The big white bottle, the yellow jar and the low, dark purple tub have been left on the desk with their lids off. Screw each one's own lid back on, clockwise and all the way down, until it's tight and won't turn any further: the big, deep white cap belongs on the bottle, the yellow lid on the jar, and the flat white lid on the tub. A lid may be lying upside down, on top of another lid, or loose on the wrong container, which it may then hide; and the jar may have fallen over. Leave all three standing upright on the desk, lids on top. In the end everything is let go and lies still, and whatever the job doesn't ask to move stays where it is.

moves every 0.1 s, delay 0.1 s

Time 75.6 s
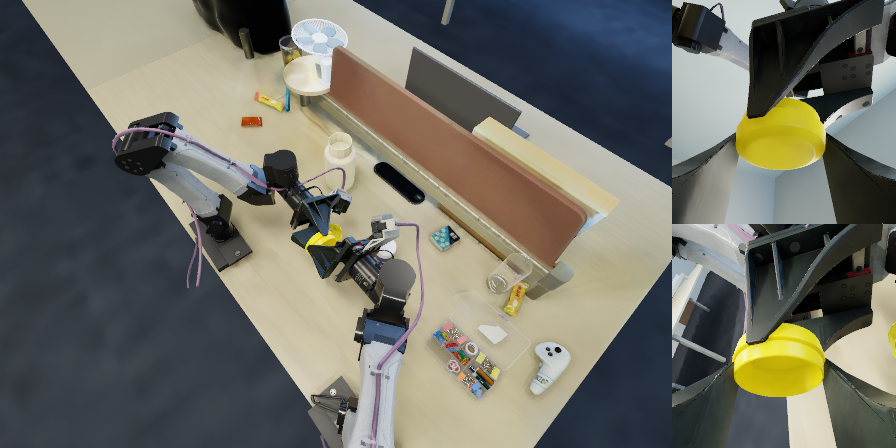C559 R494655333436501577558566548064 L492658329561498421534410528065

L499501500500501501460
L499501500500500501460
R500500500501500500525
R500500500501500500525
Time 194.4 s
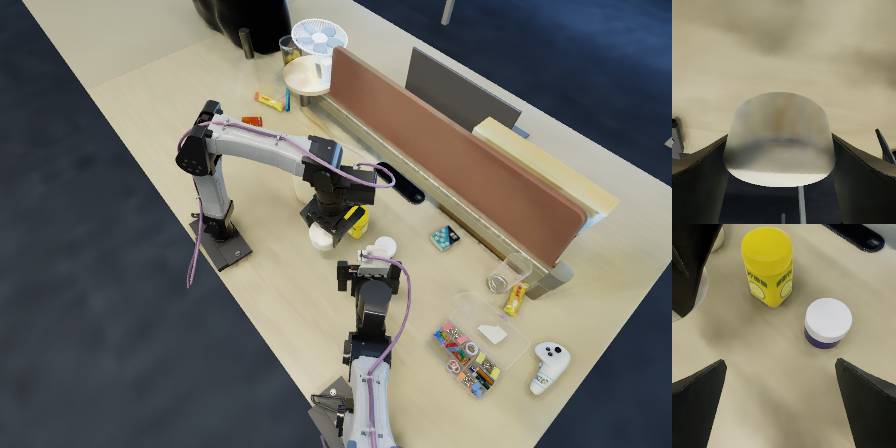C559 R519686336498528596600500502087 L490686356507600504579497439073

R488486534504505500500 L501472523498483493490
R482486542504504499500 L500468529497480493490
R489489531503504500500 L502471521497484492490
R488489530503504500500 L501472521497484492490
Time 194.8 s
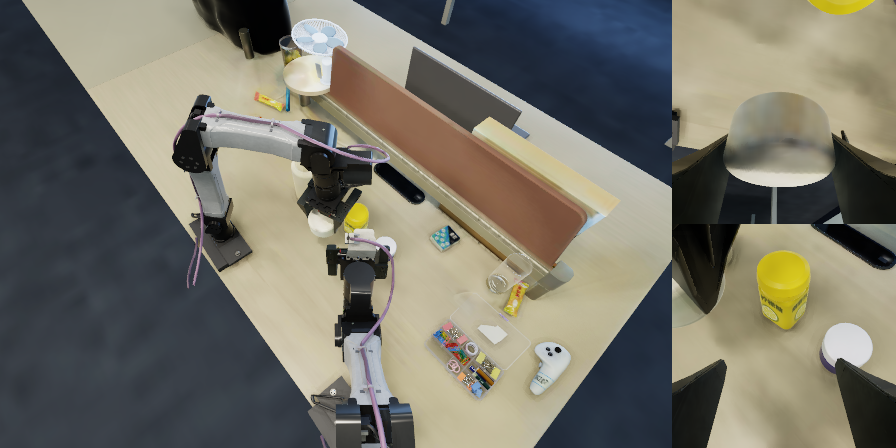C559 R513685346500527596600499501087 L489682363507600505587496452073

R483488534504504500500 L498473523497484493490
R476488541505504499500 L497471528496481493490
R484490530504504499500 L499473520496485492490
R483491527504505499500 L499473517496485491490
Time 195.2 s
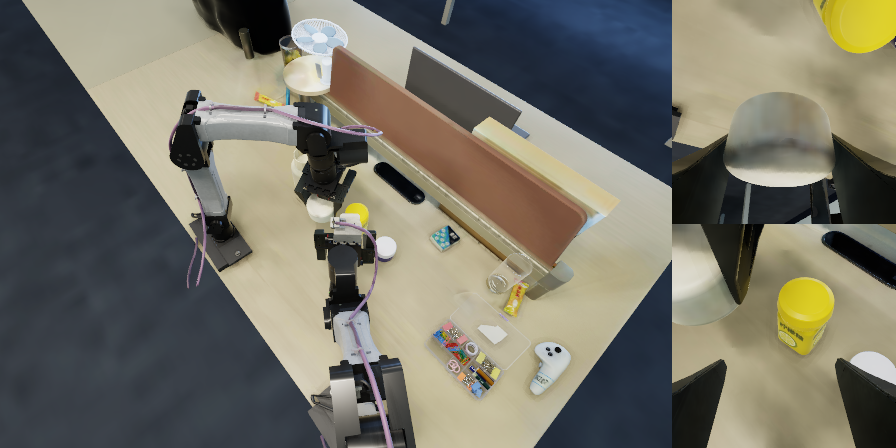C559 R507683355501524597600498500087 L488679371508600506594495465073

R479489529505505499500 L497473518496484491490
R470488534505504499500 L496472523496482491490
R480491525504504499500 L498475516497485492490
R482495526504506499500 L499475514497486491490
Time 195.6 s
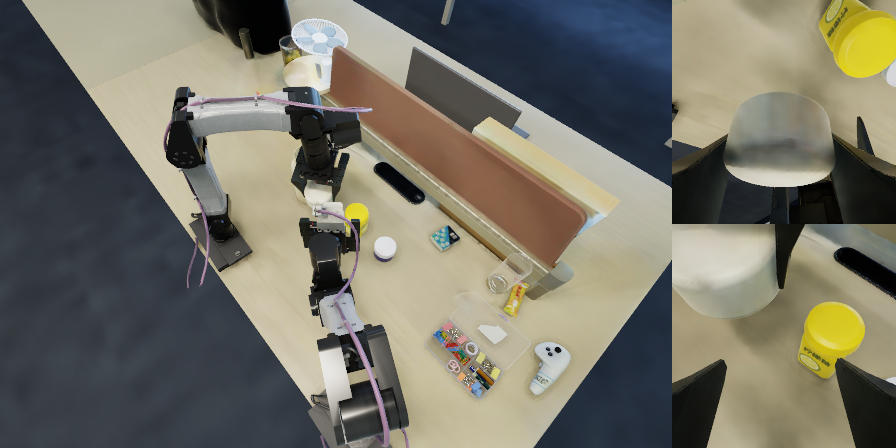C559 R498682363502521598600496498087 L486675377510599506597492479073

R479499530505506499500 L499474514497484490490
R472503535505506499500 L497472518497481489490
R481504524503505499500 L498474512497485490490
R485509524503506500500 L499474510498486490490
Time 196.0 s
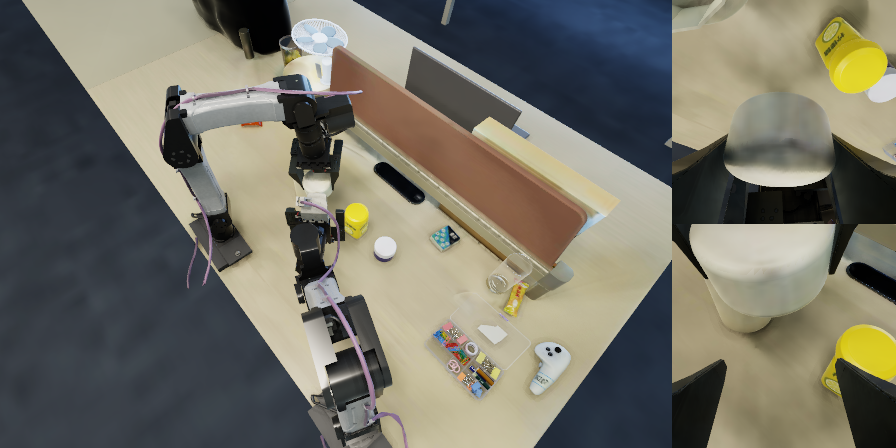C559 R490683371506517598600495495087 L485672382513599507599488492073

R486513527505506500500 L500475511498484490490
R480521532504505500500 L499474514498482489490
R485520522501504499500 L499475510498485490490
R487521522502504500500 L499475510498485490490
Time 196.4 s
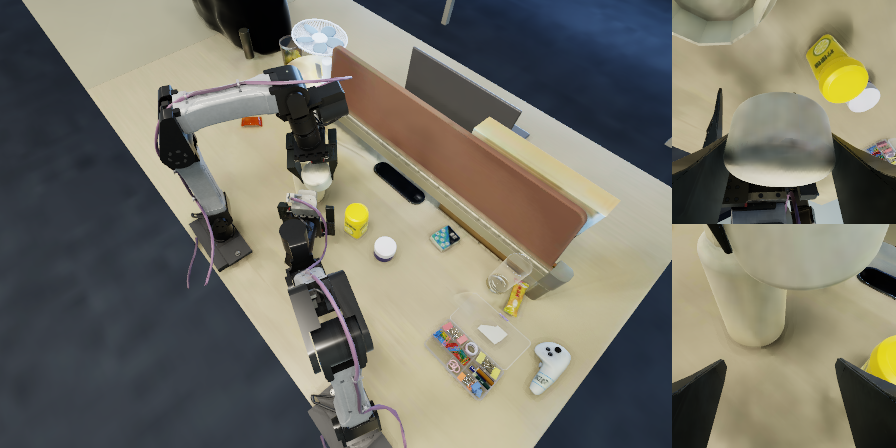C559 R485689379509513599599496491087 L485670386516598508598483505073

R487519525504504501500 L499476512497483491490
R484529529504504501500 L498475515497481491490
R488526519501503500500 L499477510498485491490
R490526520501503500500 L498477513498483491490
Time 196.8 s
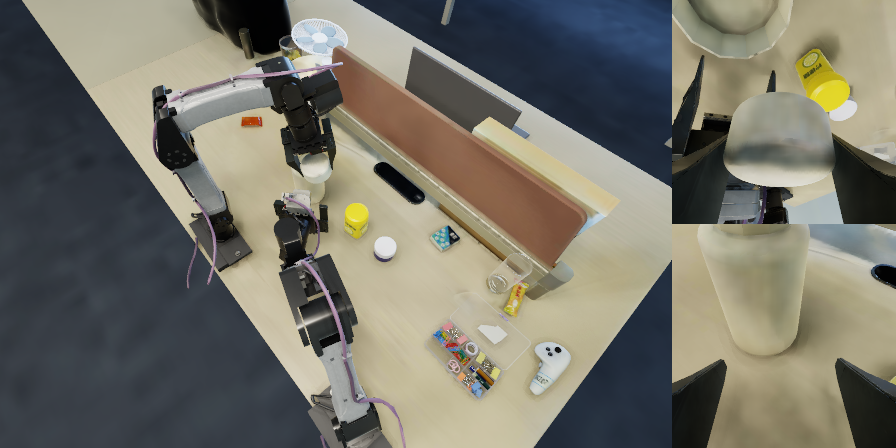C559 R482697385512510599599497488087 L485667390518598510596480519073

R491524525503503501500 L496477518497479492490
R491521523503502501500 L496478517497480492490
R495522519 L495479520496478493490
R498514520 L492480523495476495490
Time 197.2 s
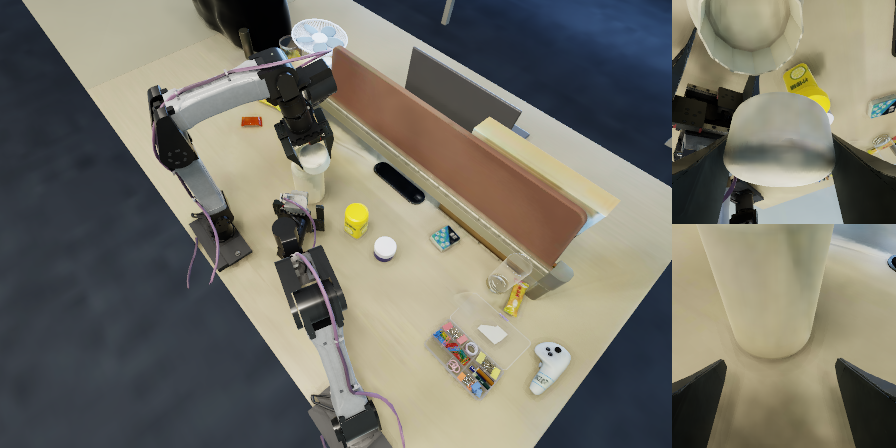C559 R479705391514509599599497486087 L484665395518598512591479535073

R498505518 L490483529494473497490
R498505511 L491489529493474498490
R499507506 L495493520494480498490
R499508505 L496496515494483499490
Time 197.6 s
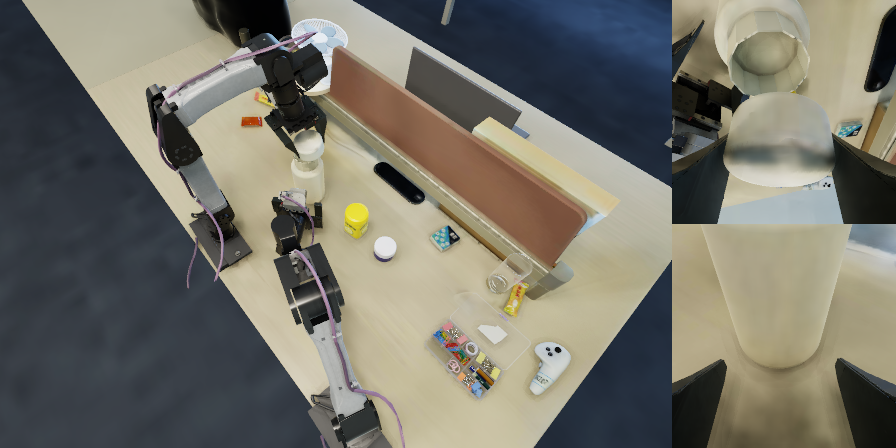C559 R478705395514507599599498486087 L480663404514598511580482557073

R500508505 L496496513494485499490
R500507503 L495497514494485499490
R501504502 L497497511495488499490
R500501502 L499496507496490498490
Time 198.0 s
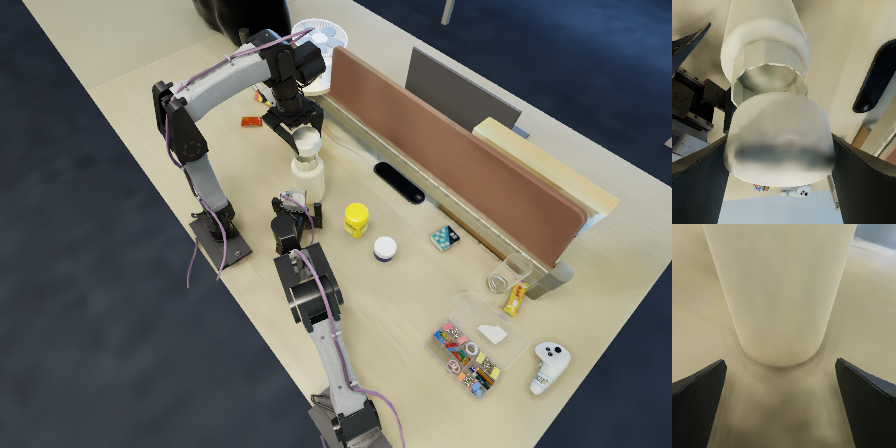C559 R478707395514508599599498486087 L478665408509599508573488568073

R501501502 L500497505497492498490
R501501502 L499498504497492499490
R501502502 L499498503497493499490
R501502502 L499500503496494500490
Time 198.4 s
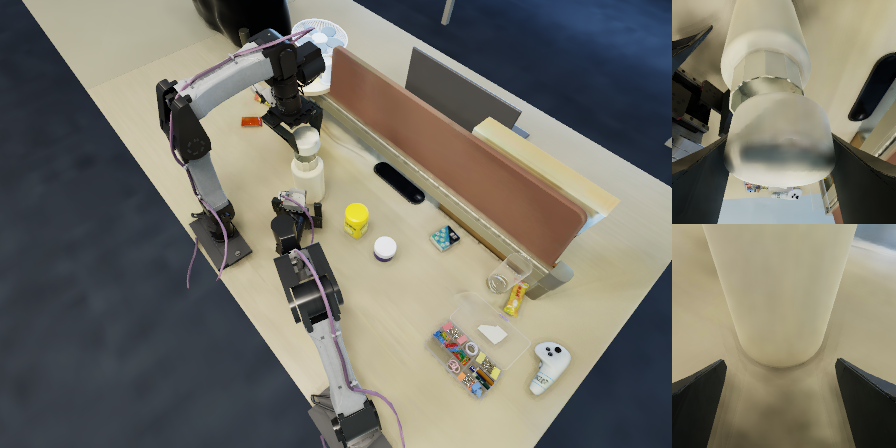C559 R478707395514508599599498486087 L478666410507600506570491571073

R501501502 L499501502496495500490
R501501502 L499499501497495499490
R500502502 L500496500498495498490
R501502502 L499495500499496498490
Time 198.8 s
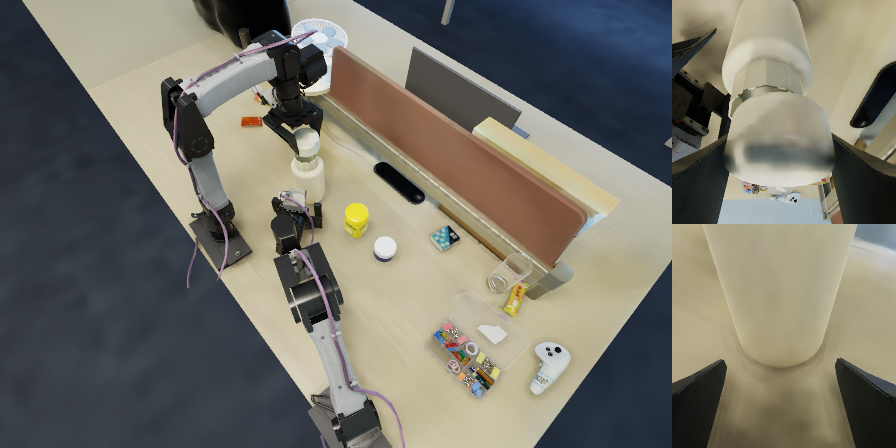C559 R478706395514508599599498486087 L478668410504600504569494572073

R501502502 L499495500499496498490
R501502502 L499495500498496498490
R501502502 L499495500498496498490
R501502502 L500495500499496498490
R501502502 L500495500499496498490
L500495499499496498490
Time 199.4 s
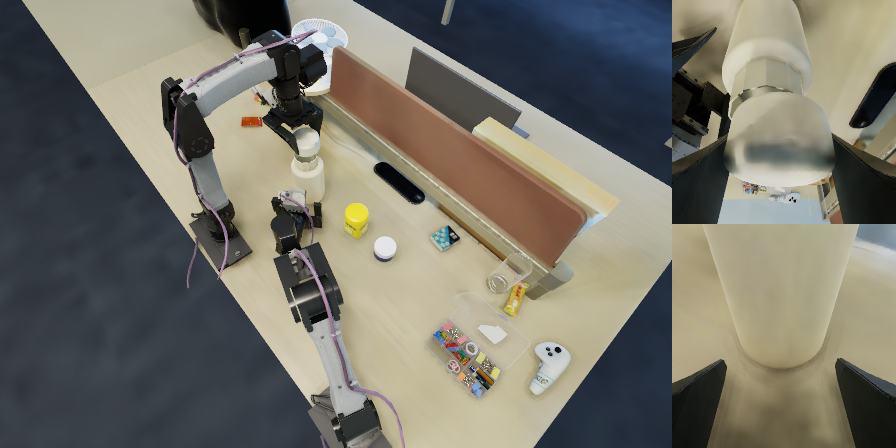C559 R478707396514507599599498486087 L478668410504600504568494573073

L499495500499496498490
L499495499498496498490
L499495499498496498490
L500495500499496498490
L500495500499496498490
L500494499499496498490
L499495499499496498490
L499495499499497498490
L499495499499497498490
L499495499498497498490
L499495499498497498490
L500495499499497498490
L500495499499497498490
L499495499499497498490
L499495499499497498490
L499495499498497498490
R501499507 L499495499498497498490
R503500514 L500495499499497498490
R504499519 L500495499499497498490
